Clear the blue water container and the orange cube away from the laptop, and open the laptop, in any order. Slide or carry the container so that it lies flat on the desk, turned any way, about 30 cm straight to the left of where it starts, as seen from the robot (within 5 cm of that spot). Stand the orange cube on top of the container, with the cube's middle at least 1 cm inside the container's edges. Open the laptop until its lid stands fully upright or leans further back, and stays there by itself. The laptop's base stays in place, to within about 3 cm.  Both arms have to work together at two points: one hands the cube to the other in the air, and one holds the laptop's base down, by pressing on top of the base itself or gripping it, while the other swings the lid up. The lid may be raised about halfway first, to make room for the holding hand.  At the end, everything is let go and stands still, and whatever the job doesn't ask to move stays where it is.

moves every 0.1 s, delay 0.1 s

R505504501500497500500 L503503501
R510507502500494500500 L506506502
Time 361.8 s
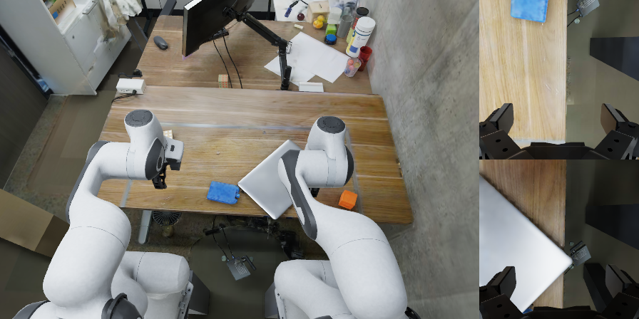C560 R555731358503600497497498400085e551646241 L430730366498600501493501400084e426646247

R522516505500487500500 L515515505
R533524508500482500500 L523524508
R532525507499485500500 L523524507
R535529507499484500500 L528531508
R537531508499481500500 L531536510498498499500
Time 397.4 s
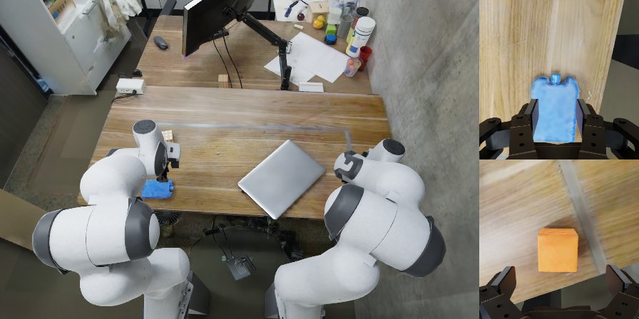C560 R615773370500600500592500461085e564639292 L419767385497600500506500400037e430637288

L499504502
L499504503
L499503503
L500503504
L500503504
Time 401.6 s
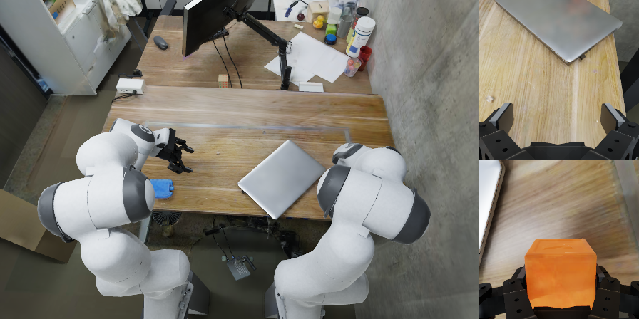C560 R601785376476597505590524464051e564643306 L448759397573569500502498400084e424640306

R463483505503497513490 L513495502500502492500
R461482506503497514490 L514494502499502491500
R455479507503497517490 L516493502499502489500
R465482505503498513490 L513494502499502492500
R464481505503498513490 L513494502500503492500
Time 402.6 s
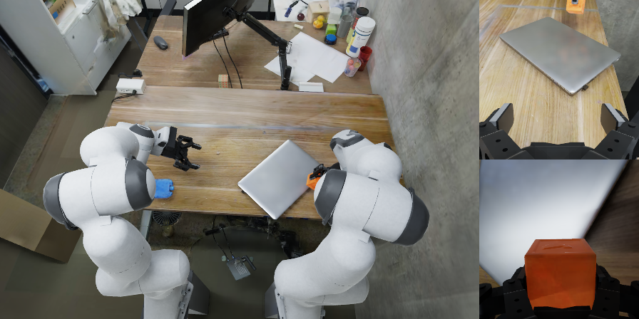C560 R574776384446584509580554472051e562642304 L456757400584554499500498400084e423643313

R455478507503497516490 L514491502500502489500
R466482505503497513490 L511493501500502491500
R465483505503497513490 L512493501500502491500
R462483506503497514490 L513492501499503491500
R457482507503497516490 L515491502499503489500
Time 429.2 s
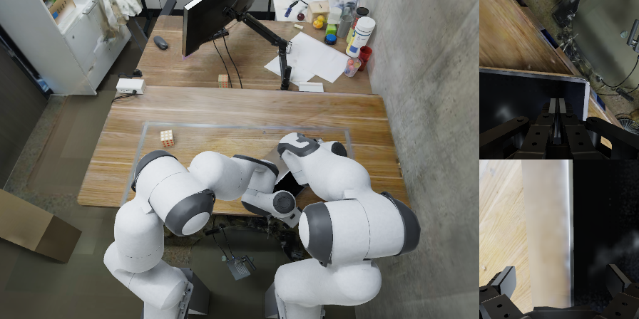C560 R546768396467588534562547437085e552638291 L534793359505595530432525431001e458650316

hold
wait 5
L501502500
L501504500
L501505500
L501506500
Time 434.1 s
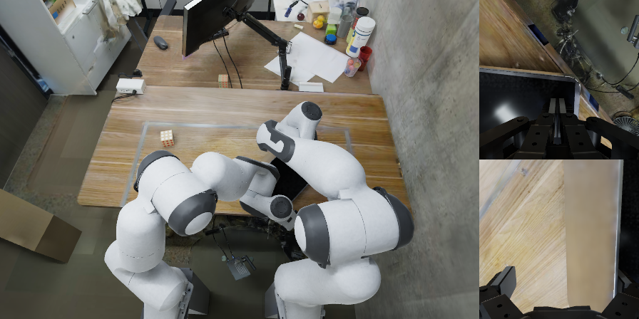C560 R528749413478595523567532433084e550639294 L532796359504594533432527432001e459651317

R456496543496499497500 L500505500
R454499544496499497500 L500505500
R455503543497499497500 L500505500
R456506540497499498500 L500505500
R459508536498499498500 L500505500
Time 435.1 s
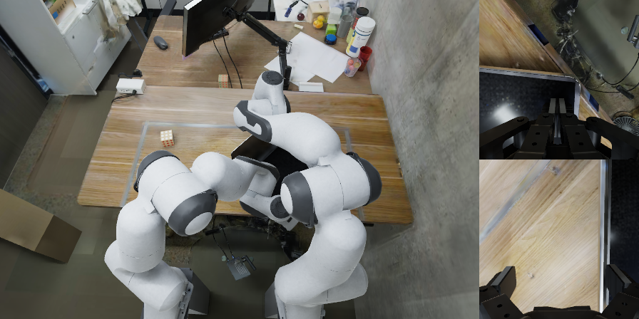C560 R509750434487598513569518429085e545647317 L532796359504594533432527432001e459651317

R482492510 L500505500
R489478502 L500505500
R497464495 L499501499
R503455488 L499498499
R506459485 L499497499
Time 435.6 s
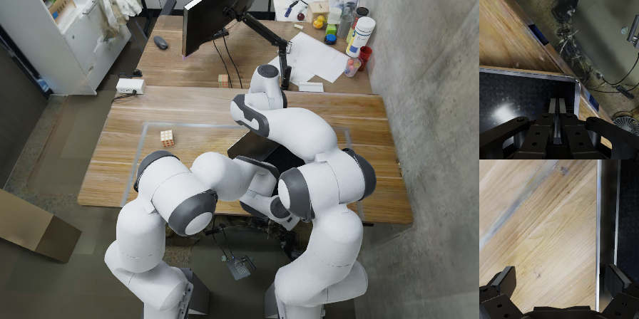C560 R508745437488599512569517430085e545648318 L532796359504594533432527432001e459651316

R516456475 L497482496
R524456466 L494466494
R524463464 L483457495498498500499
R520469465501497502500 L470450496498497500499
R511478470501497502500 L463453498498497501499
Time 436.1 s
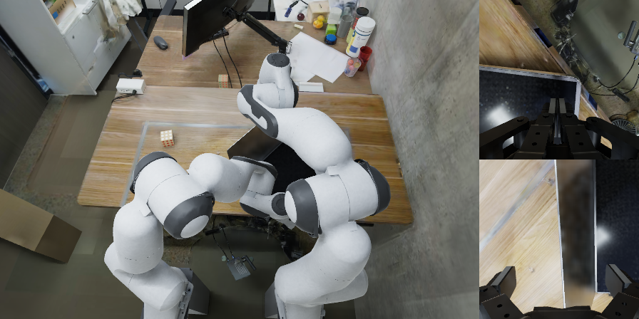C560 R518730430490599512567516428085e547643308 L531790358505595529435525428001e455648312

R501488477501496503500 L453458499498496501499
R495496483500496504500 L449464499497494501499
R492500488500496504500 L447467498496493501499
R491501491500496504500 L458475497497496501499
R491500492500496504500 L458475497497496501499
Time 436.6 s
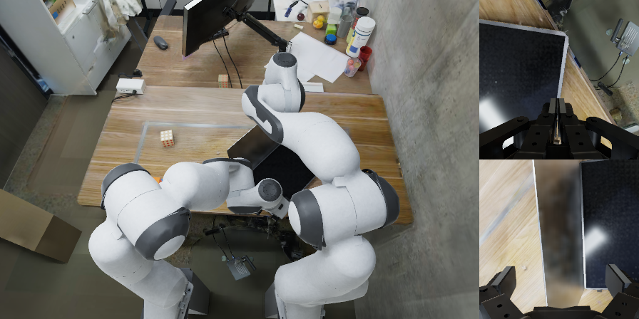C560 R520727426491599512567515428085e548641302 L517778360502597525442521421001e445641300

R491499492500496504500 L456475497497495501499
R491498493501496504500 L452473498496494501499
R493498494501497503500 L459476499498496501499
R495498496 L457475499497496500499
R497498499 L455475498496495500499
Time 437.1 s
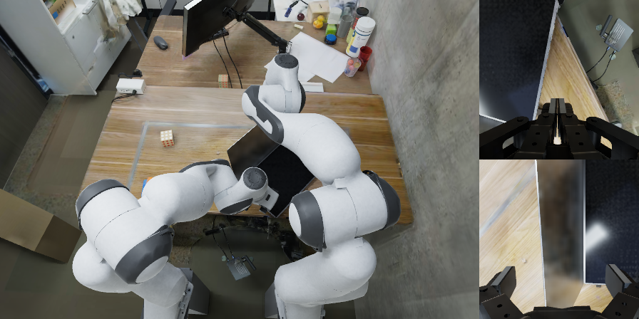C560 R519727424488599512570517430085e548641301 L505772362501598520450518415001e438638289

R498500501 L451475498495494500499
R499501502 L462479496497496500499
R499502502 L462481496497497499540
R500501502 L460483495497497499540
R500501502 L454484497495497499540
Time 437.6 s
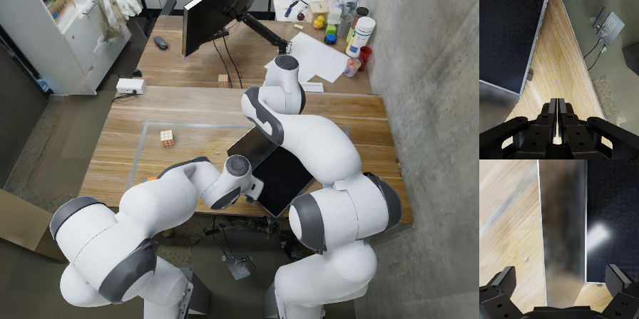C560 R518727423487598513570518431085e548640300 L490766365498599516458513410015e431637281

R499500502 L463486496496498499540
R499500502 L462486498497498498540
R499500502 L460485499497497498540
L454485500496496498533
L462487498496498498521
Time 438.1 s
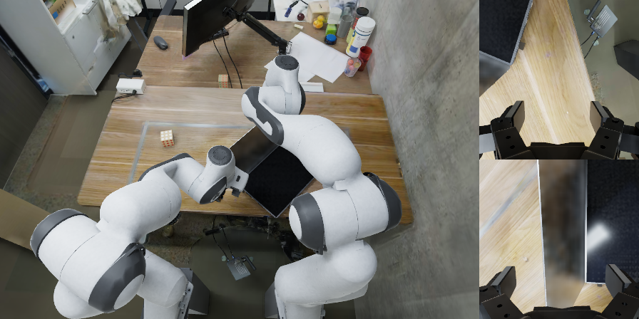C560 R518727424487598513570518430085e548640300 L476763368497599511464509407076e427637277

L461486498496498498509
L461486498496497498500
L456485499496497497500
L466486498497498497500
L465485499497498497500
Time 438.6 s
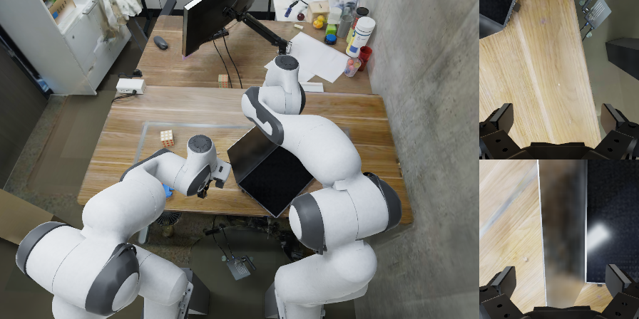C560 R518727424487598513570518430085e548640300 L461759372497600506471505404084e423638273

L467485499497498498500
L468485500496498498500
L470486501497499498500
L476487501498500498500
L481488500498501498500
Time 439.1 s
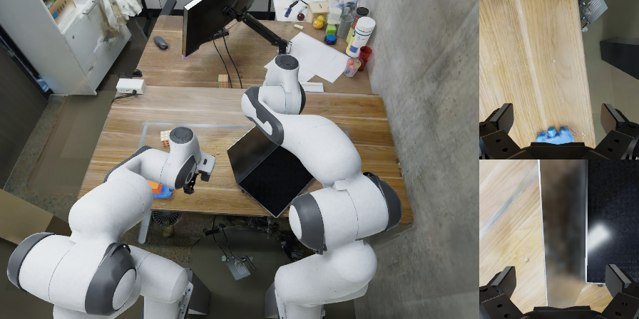C560 R518727424487598513570518431085e548640300 L450757374498600503478502403084e422638271

L484489498
L487489498498502499500
L488489498
L488489498499502499500
L488490498
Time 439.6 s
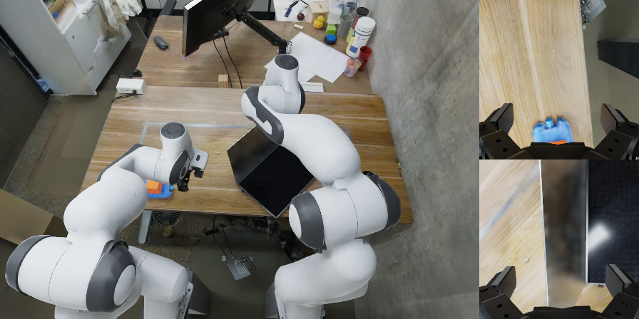C560 R518727424487598513570518431085e548641301 L445756375499600501480501402084e421638271

L488490498499502499500
L489491497
L492491497499503499500
L495492496499504499500
L497492496499504499500
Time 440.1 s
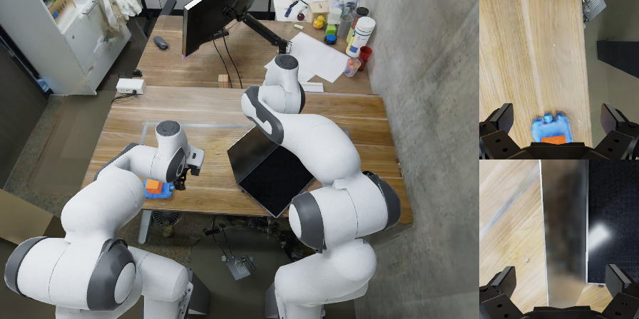C560 R518727424487598513570518431085e548641301 L443755376499600500482500402084e421638271

L497492496499504500500
L497492496500504499500
L498493497
L500495497
L502497497
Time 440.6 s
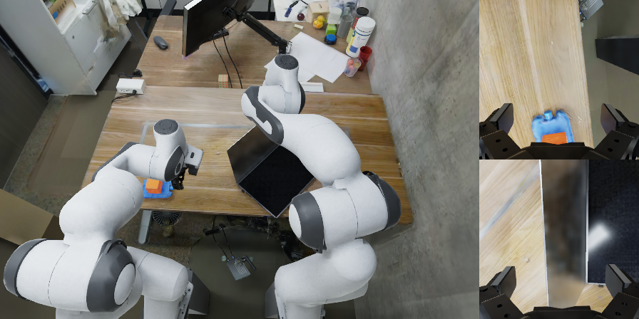C560 R518727424487598513570518431085e548641301 L441753375499600500478500402084e421638270

L504499497
L504502497
L502503497
L501503498
L500503499
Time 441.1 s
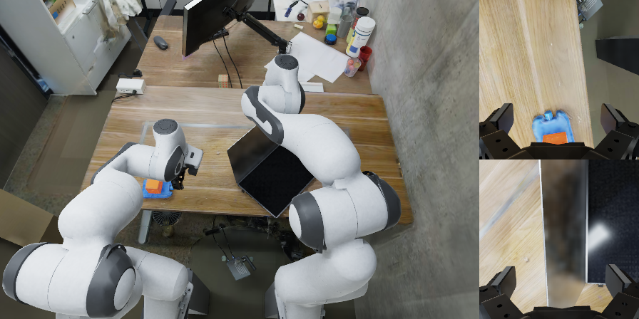C560 R518727424487598513570518430085e548641301 L442753375500600500478500402084e421639269

hold
hold
hold
hold
hold
hold
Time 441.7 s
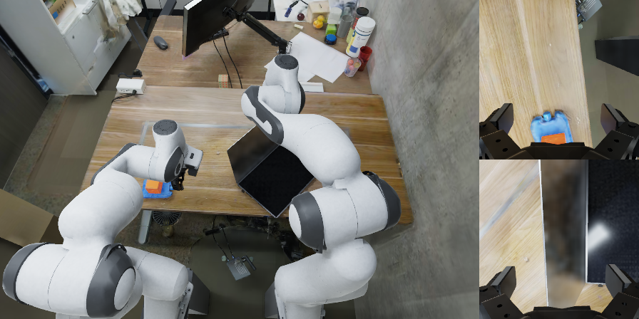C560 R518727424487598513570518431085e548641301 L442753374500600500478500402084e421639269

hold
hold
hold
hold
hold
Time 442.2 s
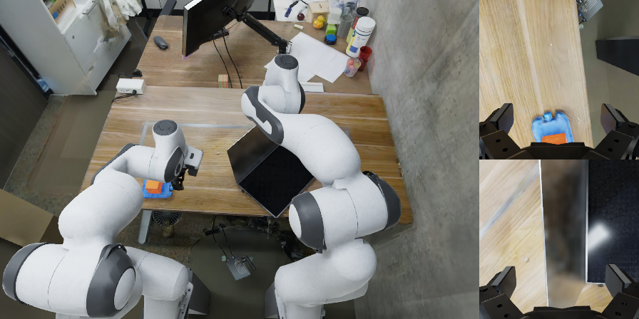C560 R518727424487598513570518431085e548641301 L442753375500600500478500402084e421639269

hold
hold
hold
hold
hold
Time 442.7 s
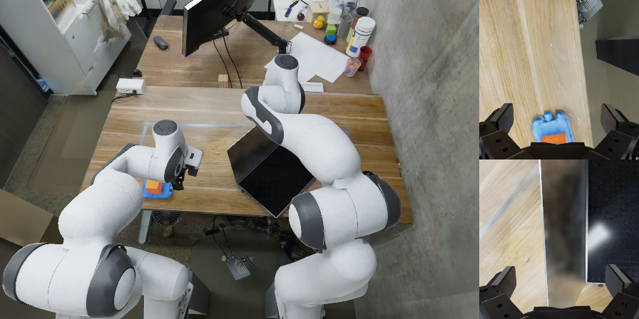C560 R518727424487598513570518431085e548641301 L442753375500600500478500402084e421639269

done
